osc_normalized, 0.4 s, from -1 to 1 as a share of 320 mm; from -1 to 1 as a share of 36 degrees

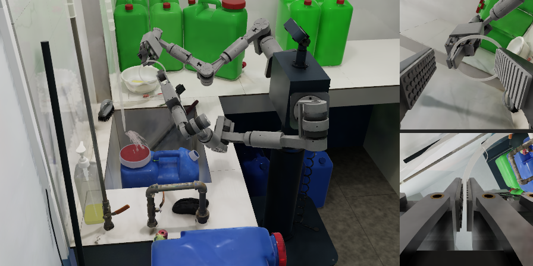R 584 -8 372, 17 98 0, -49 8 -87, 3. L 513 105 352, 16 -98 10, -38 -16 -91, 58. Camera 533 1560 1096, -9 -82 -56, -99 11 0

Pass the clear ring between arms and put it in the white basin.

[0.000, 0.000, 0.000, 0.000, 0.000, 0.000, 1.00, -0.067, 0.059, 0.061, -0.056, 0.263, 0.194, -0.48]
